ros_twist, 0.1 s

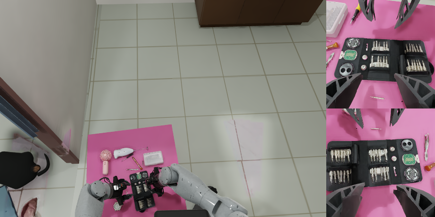R 295 84 65, 0 43 -90, 99 13 6, 48. L 272 202 63, 17 -59 -79, -96 -28 1, 48. Camera 27 53 1424, 48 -3 -88, -2 -100 2

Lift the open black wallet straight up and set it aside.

right_twist: {linear: {x: -0.012, y: 0.018, z: -0.027}, angular: {x: -0.03, y: 0.07, z: 0.15}}
right_gripper: {position: 0.048}
left_twist: {linear: {x: -0.002, y: -0.010, z: -0.022}, angular: {x: 0.00, y: 0.00, z: 0.00}}
left_gripper: {position: 0.047}
